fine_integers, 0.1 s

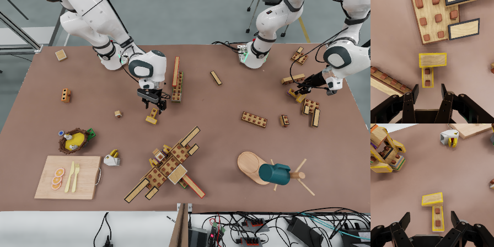R 434 -185 83, 47 -21 -85, -42 -91 0, 90. L 281 752 75, -13 -23 -96, 83 -55 2, 53. Camera 827 28 939, -34 -2 -94, 0 100 -2
43425,-18501,8327,28536,-6275,7997,8960,28103,75216,7470,26261,14026,-3339,5325

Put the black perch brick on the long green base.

43432,-18507,8326,28534,-6274,8005,8917,27520,75387,8414,26356,14187,-3621,5328
